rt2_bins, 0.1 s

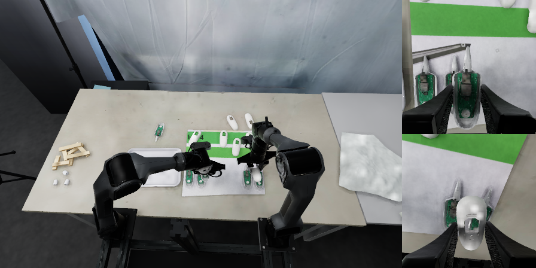R 245 -245 66, -21 -6 -98, 23 -97 1, 36. L 231 -36 66, 26 -6 -96, -1 -100 6, 37. Camera -164 -47 931, 55 4 -83, 5 -100 -1

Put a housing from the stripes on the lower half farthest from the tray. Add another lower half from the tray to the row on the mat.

0 125 123 122 128 129 123 175 127 123 119 131 129 127 175
